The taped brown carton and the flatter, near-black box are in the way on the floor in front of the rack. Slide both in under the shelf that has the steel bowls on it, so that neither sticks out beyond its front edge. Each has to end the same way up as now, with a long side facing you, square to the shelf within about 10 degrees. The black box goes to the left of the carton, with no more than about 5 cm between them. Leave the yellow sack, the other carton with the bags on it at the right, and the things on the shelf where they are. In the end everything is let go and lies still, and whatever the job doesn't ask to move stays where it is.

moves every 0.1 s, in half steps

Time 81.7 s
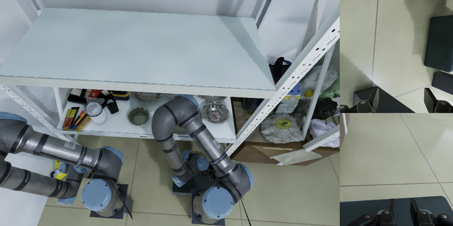C558 R591821321578556471477483404026 L410809316567574497574433505066

R547506507501502510500 L489522495508494499500
R547506507501502510500 L489522495508494499500
R547506507501502510500 L489522495508494499500
R545506507499502510500 L489520495508494499500
R539506506499502510500 L491518495508494499500
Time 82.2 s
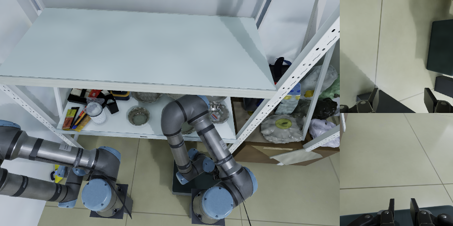C558 R597822322575560471477482404026 L409812315567574501574433505066

R535508504501502510500 L491518495508494499505
R531510505501502510500 L491518495508494499505
R528510503503502512500 L491518495506496499505
R526512501503502510500 L493516495506496499505
R524510502503502510500 L493516495506496499500
